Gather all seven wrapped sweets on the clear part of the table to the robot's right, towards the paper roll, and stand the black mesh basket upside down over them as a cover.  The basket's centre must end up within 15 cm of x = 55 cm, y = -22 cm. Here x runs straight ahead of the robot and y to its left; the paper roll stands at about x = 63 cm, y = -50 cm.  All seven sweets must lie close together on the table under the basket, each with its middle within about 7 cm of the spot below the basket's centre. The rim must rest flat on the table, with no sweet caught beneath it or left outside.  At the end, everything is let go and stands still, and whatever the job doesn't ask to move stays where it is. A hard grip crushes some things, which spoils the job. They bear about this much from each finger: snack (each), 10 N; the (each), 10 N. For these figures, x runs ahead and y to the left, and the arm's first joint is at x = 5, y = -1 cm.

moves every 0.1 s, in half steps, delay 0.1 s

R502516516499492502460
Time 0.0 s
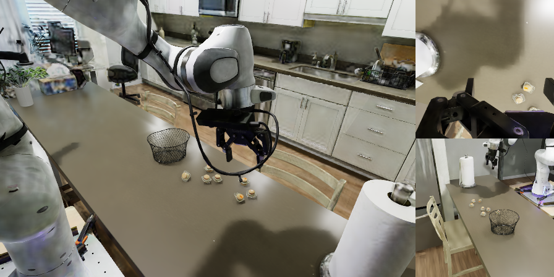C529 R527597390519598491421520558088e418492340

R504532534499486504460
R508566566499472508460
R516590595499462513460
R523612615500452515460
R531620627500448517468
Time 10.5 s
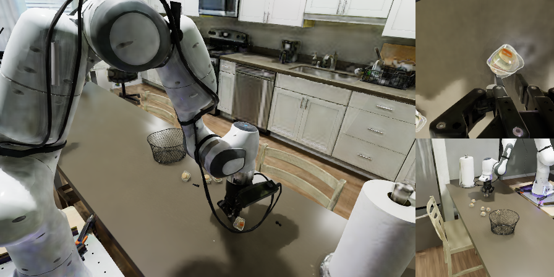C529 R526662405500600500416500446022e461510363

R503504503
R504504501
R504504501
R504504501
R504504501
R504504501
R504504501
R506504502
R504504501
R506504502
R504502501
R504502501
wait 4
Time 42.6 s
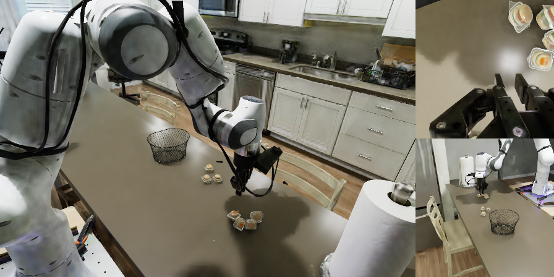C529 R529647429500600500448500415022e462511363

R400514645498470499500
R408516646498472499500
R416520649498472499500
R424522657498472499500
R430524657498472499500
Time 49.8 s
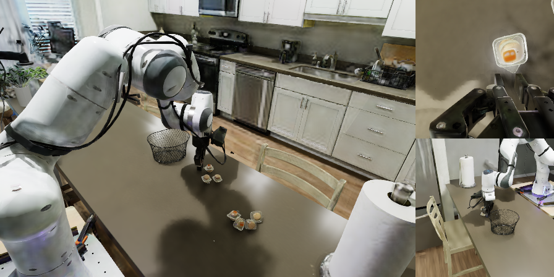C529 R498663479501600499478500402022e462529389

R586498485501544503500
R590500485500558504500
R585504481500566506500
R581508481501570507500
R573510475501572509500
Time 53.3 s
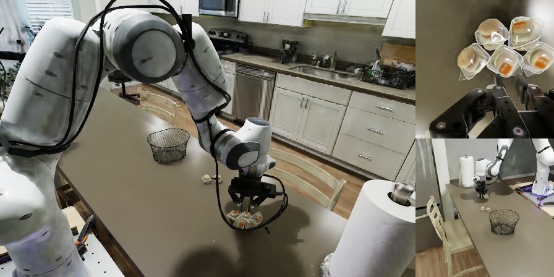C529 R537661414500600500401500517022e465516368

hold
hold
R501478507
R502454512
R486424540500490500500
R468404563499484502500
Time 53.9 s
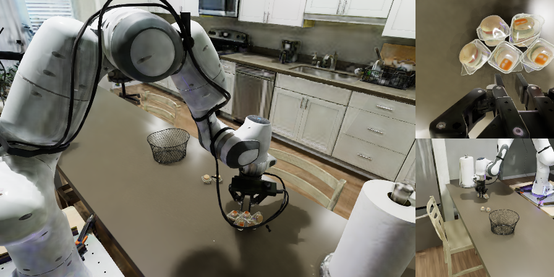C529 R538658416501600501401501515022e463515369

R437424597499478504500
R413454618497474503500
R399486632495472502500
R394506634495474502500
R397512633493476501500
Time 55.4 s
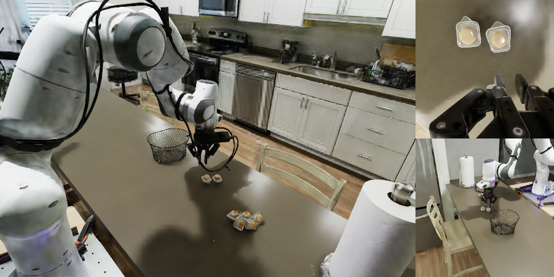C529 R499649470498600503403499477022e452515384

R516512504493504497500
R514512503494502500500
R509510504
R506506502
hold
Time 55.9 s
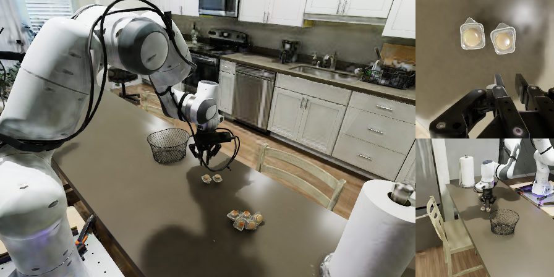C529 R501651470499600500402499478022e453517385

hold
R496496499
R496496499
R497496497
R499496497
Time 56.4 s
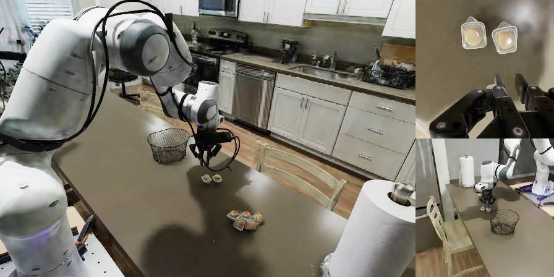C529 R501651471499600500402499478022e454518386

R499496497
R499496497
R499496497
R499496497
R499496497
R497496497
R497496497
R497498497
R497498497
R497500497
R497500497
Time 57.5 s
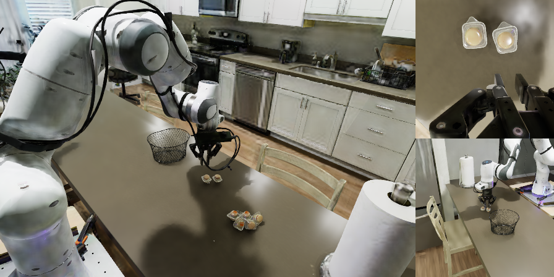C529 R501651470499600500402499478022e454518386

R497502497
R497526497
R498552495
R499570497
R505584504
R506570511
R509550515
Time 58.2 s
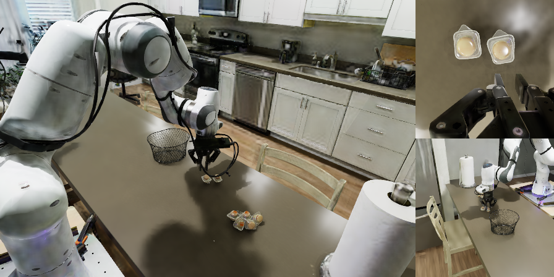C529 R499659467498600498402497478022e455520387

R510530517506500496500
R511516520506500496500
R511512520504500495500
R509512515
R506512511
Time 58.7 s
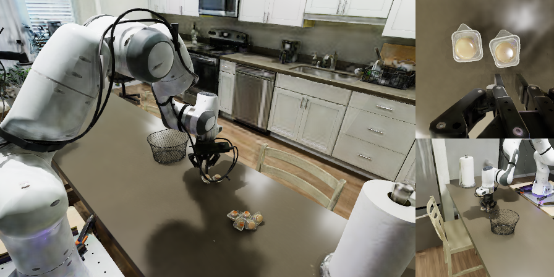C529 R500661468499600499403499478022e456522388

R507510509
R506506507
R505502504
hold
hold
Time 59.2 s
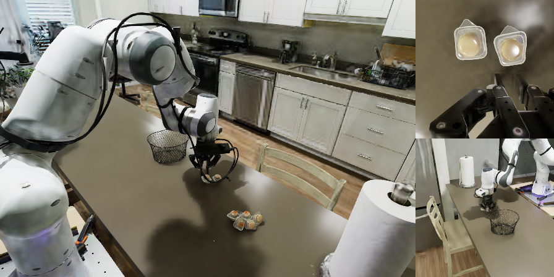C529 R501663470500600500402500478022e456523389

hold
R497498497
R497498497
R497498497
R497498497
R497498497
R497498497
R497498497
R499498497
R499498497
R499498497
R499498497
R499498497
R502494484
R505488472
R506488457500492500500
R505486444500482500500
R505486435502466501500
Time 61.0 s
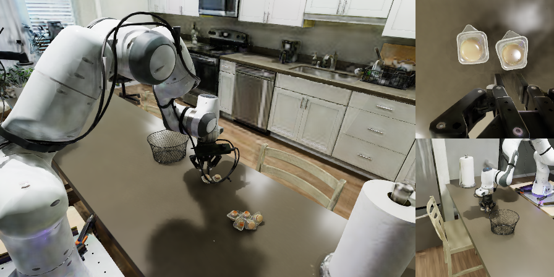C529 R502663467500600499403500477022e457523388

R504488431504454501500
R513490421506444502500
R521492409506436502500
R539492397506434500500
R553492390506434500500
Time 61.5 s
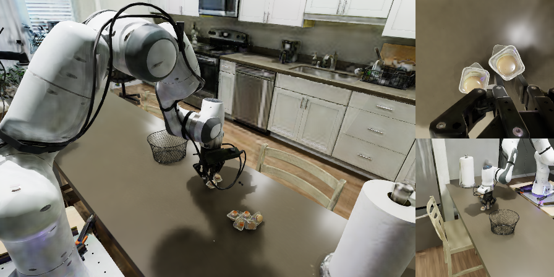C529 R506663453499600497413498450022e459519381

R568494391506442500500
R575494394506448500500
R584496404508456501500
R588496415509462499500
R588498428509468499500
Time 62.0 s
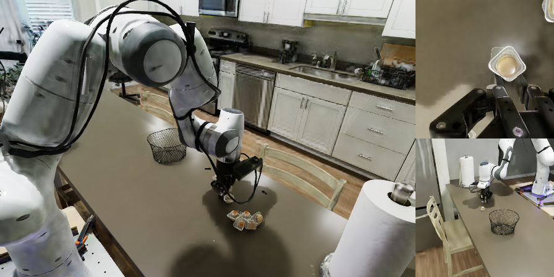C529 R521663431499600496433497426022e465517370

R585498439507472499500
R571500462507478499500
R560500479506484500500
R538504498506488500500
R520506510506492502500
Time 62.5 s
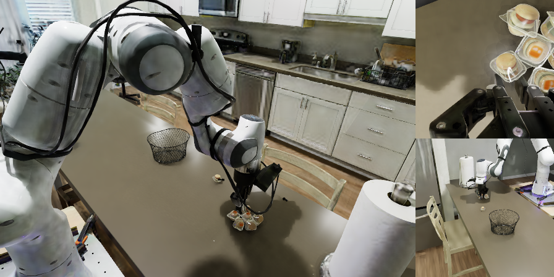C529 R535662418501600497443498418022e469517363

R509508515506492502500
R507506516506494502500
R507506514506494502500
R508504512506496502500
R509504510
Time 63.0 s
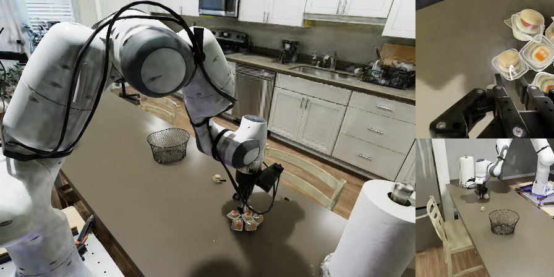C529 R536662419500600498444499417022e470518363

R506504507
R502504505
R499502504
hold
hold
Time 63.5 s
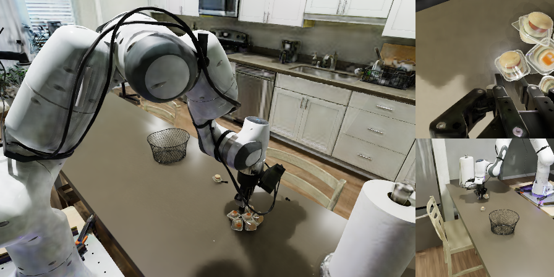C529 R537663419500600500446500416022e472519362

hold
hold
hold
R495472502
R490444504500504500500
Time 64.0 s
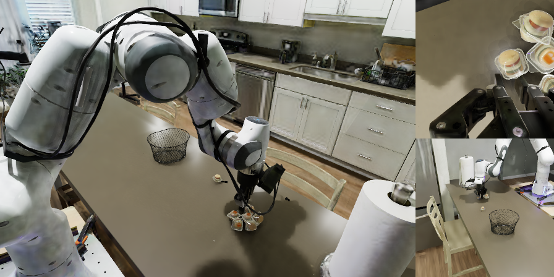C529 R537663420499600500445500416022e471519362

R471414534498518499500
R453390557496532499500
R431414597496544499500
R414446627494550500500
R406480647496552500500
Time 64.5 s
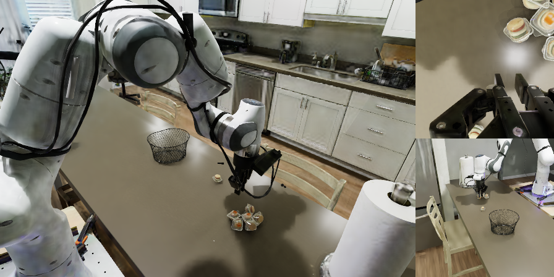C529 R531650432499600502434501425022e465514364

R410502653496554500500
R422510650496556500500
R434516646496556500500
R455518618496546499500
R471518594494538498500
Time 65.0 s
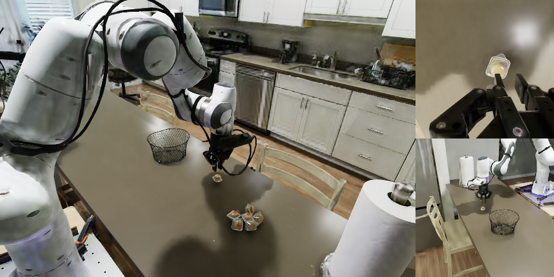C529 R512648461499600502414500449022e460516377

R492514551494526498500
R506510522494518498500
R516508504496510499500
R515506495496508499500
R510504496496506499500
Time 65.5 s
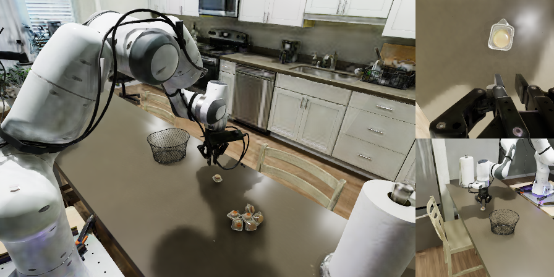C529 R509650471499600501409499459022e459520383

R506504496496506499500
R504502500
hold
hold
hold
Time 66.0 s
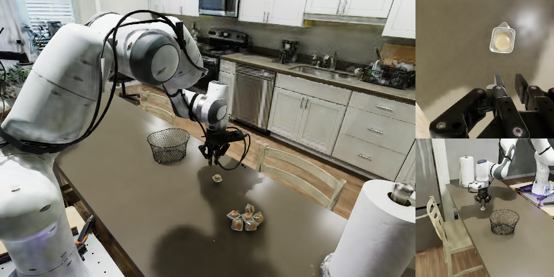C529 R510650471499600500408499461022e459521384

hold
hold
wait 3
R503526499
R503552499
R504570500
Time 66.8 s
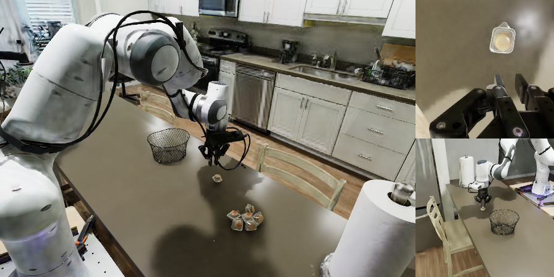C529 R510652470499600499408499461022e459522385

R507580505
R509558510
R508534512
R507512514504502495500
R508500512504502495500
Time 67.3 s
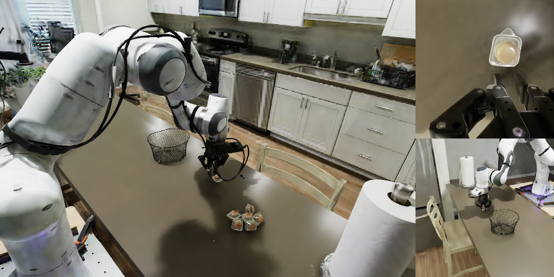C529 R510663469498600498408497461022e462527388

R506498511504500495500
R505498509
R504500506
hold
hold
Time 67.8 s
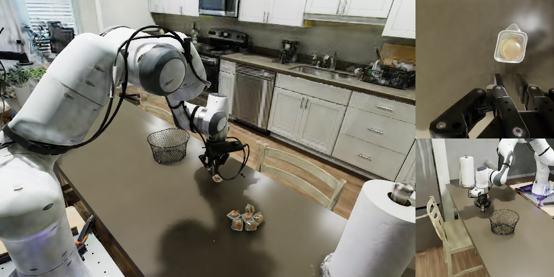C529 R511662471500600499408499462022e462527388

hold
R497502497
R497502497
R497500497
R497500497
R497500497
R497500497
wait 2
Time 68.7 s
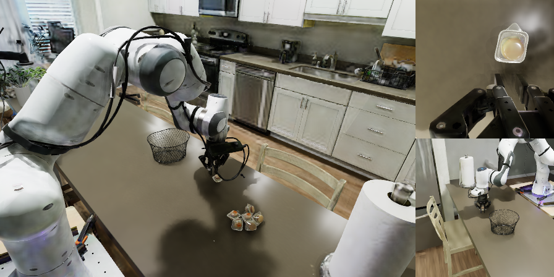C529 R510663471500600499408500461022e462527388

hold
R501496498
R501496498
R501496498
R501496498
R501496498
R501496498
R503492486
R506488474
R514488454
R520488439
R530492415
R538494397
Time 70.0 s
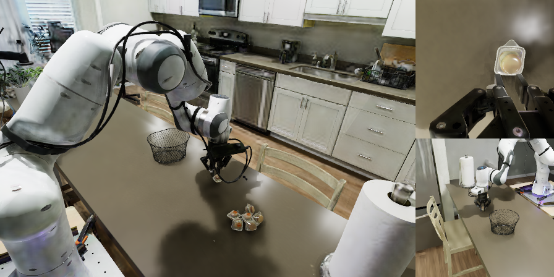C529 R514662463500600499407500463022e463525384

R542496381
R543496373
R542494370501494503500
R541494372501494503500
R536494383503494503500
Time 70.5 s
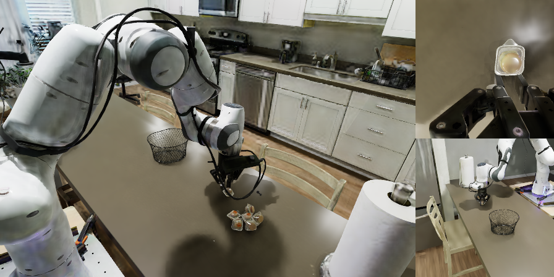C529 R524662440500600498407500463022e465520375

R533494392
R522496418
R515496441
R503496471
R497496492
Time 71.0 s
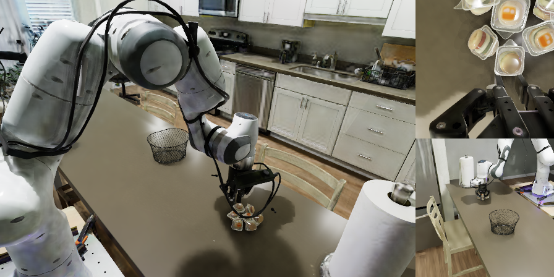C529 R530662424500600498407500463022e467517367

R495494502
R495494507
R495494507
R495496507
R496496505
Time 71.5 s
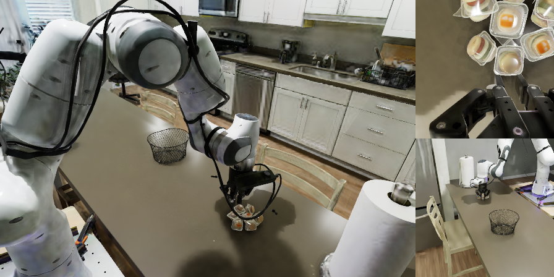C529 R530662423500600499408499462022e467516367

R496498505
R497498503
hold
hold
hold
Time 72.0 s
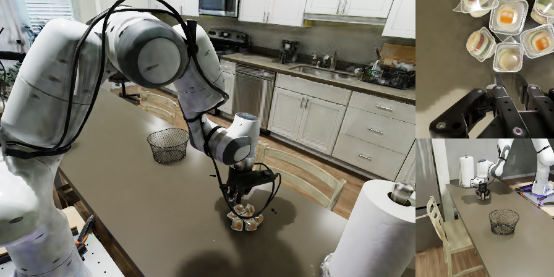C529 R530662423499600500408499461022e466516367

hold
hold
hold
hold
hold
R498476506500504500518
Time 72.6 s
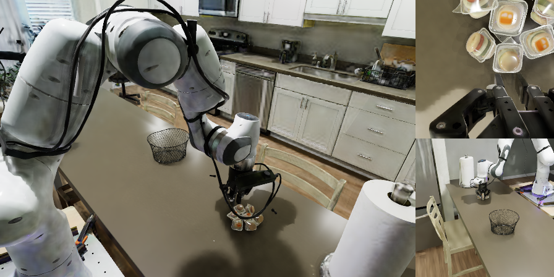C529 R530662423499600500408499461022e466516366

R496450511500506500518
R475416535505528504515
R452390554505548509505
R415402582507566514500
R390422602506574517500
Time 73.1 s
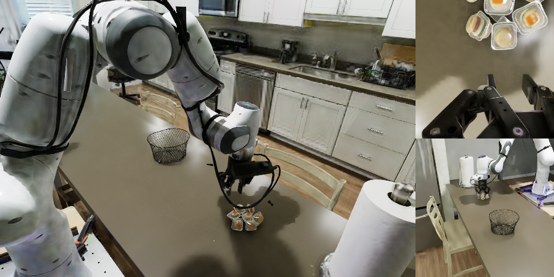C529 R526649432497600506402499478040e461511366

R371446616504578521500
R365460620504580523500
R369466622503580525500
R373466621500580526500
R378464621500580528500
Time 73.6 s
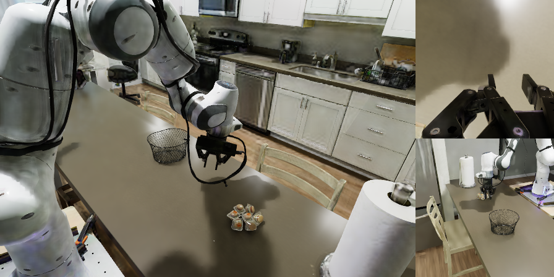C529 R504641454490598515403487521040e451507370

R381462624500580528500
R386462627499578530500
R393462627499576530500
R416470606498562525500
R437478587498550521500
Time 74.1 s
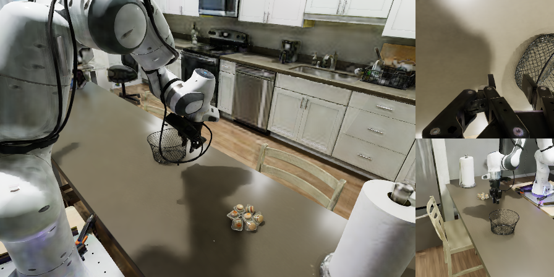C529 R478633478481595524430470565040e445506375

R469490556497532514500
R490498535497520507500
R501504524498512506500
R503506519498508506500
R503506519499506504500
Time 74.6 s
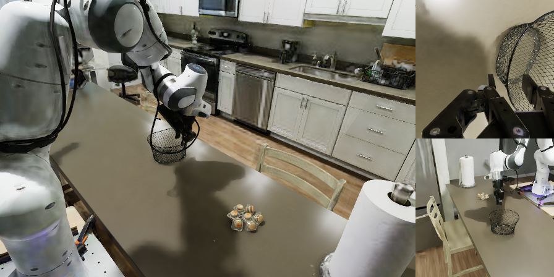C529 R474631483480594526439467572040e443506377

R503506519499506504500
R504506517
R502508512
R501506507
hold
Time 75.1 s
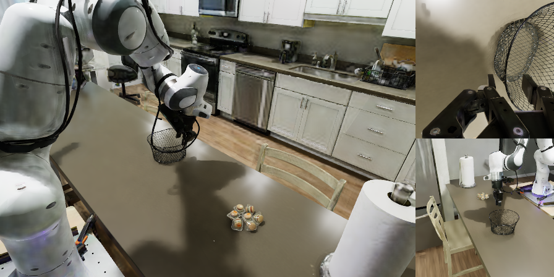C529 R474632485480594527442466574040e444507378

hold
R498498495
R498496495
R498498495
R500498496
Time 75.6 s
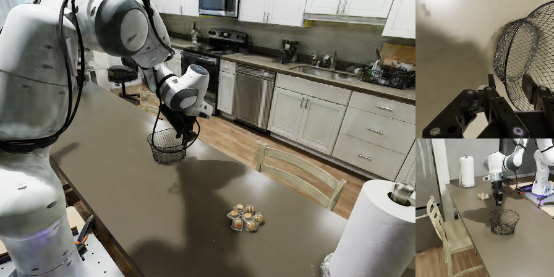C529 R474632486479594526442466574040e444508379

R500496496
R500496496
R500496496
R500496496
R500496496
R500498496
R500498496
R500500496
R500500496
R500502496
R500502496
R496518500
R493534506
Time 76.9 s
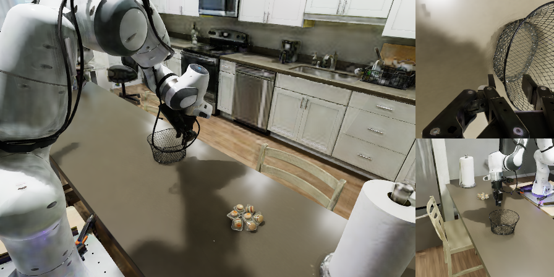C529 R474632486479594526442467574040e444508379

R488554513500498500500
R488572523
R492574529
R495570533
R501550530503502497460
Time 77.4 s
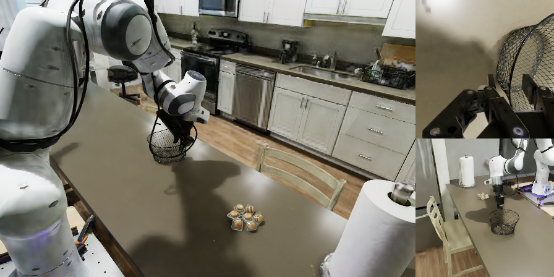C529 R471639485478595524441468574040e445510381

R508530529503502497460
R510516528505502498463
R512510529505502498473
R511510526505502498484
R509512525504502500494
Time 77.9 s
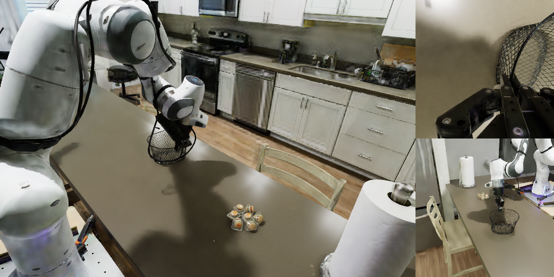C529 R470643486479595524440468574005e446512383

R507514520
R504512517
R502512512
R500510506
R499510504
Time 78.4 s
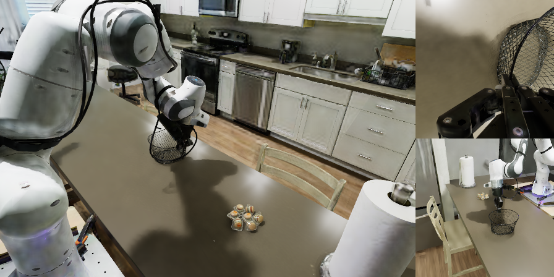C529 R472643488479594525441467573004e447513384

R497510503
R497510503
R497510501
R497510501
R497510501
R497510501
R497510501
R497510501
R497510501
R497510501
R496488500
R496468500
R498424499488500487496
R500382496476498475496
R510340474460498460496
R521310454449498449496
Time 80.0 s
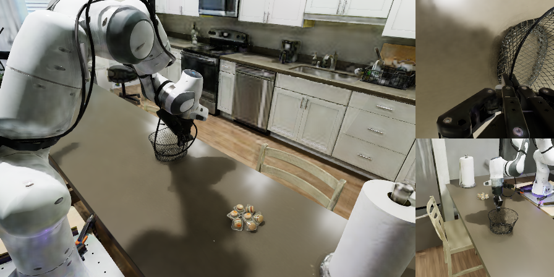C529 R473635490489598516436480575003e443510384

R549322416444498441496
R574348387443500438496
R597398362441500437496
R609436348440500439496
R613464343440500439496
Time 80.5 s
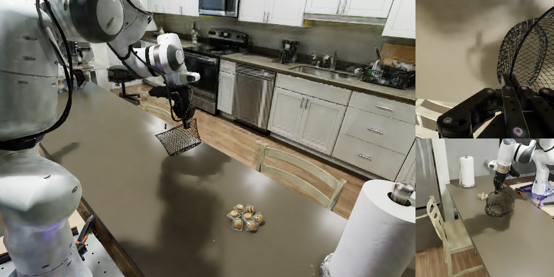C529 R484612476525596484436528571003e432504380

R609476343440500439496
R605482342440498439496
R600486342440498439496
R600484342440498439496
R600484342440498439496
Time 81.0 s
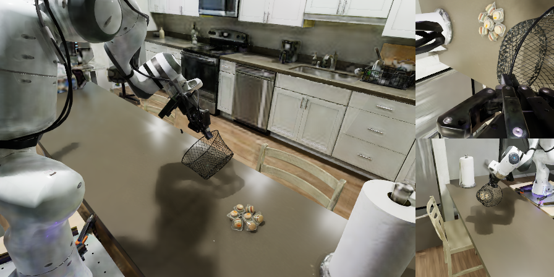C529 R509609446563561452460579547003e431506383

R600482344440498439496
R597480345440498439496
R592488354442498442496
R584496361445498443496
R569520383450498447496
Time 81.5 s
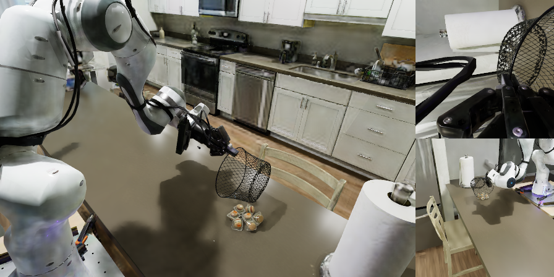C529 R528609423578517440491598516003e434512390

R554540403453500451496
R533556434463500463496
R519566458473502472496
R509558482483502482496
R506548496489504489496
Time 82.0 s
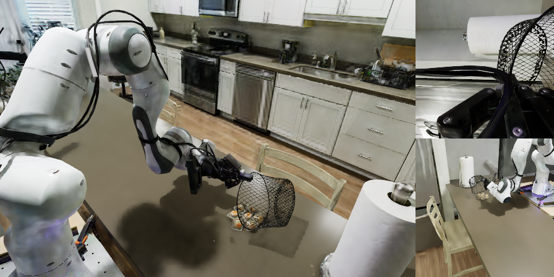C529 R537621407580484442514599493003e440527403

R503530499494504493496
R501516496496506494496
R500508494499506497496
R500506489500506500496
R499504487499506502496
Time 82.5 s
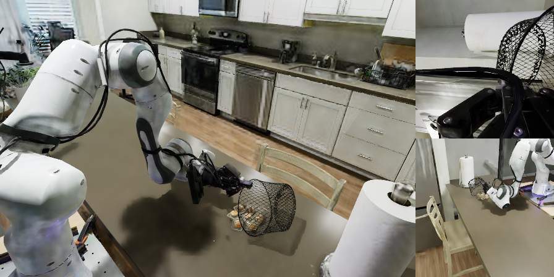C529 R538627408580479444519598490004e441536408

R497502486499506502496
R497502486499506502496
R497502486499506502496
R497502486499506502496
R497502486499506502496
R497502486499506502496
R497502490501506503496
R499502493
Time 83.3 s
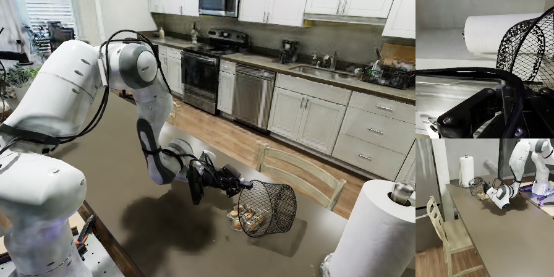C529 R538627407579479443519598490004e442537408

hold
hold
hold
R499502504
R499502504
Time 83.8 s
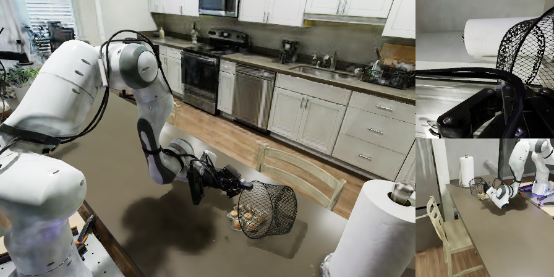C529 R538627406578479441519598490004e442537408

R499502504
hold
hold
hold
R497506503506500507514
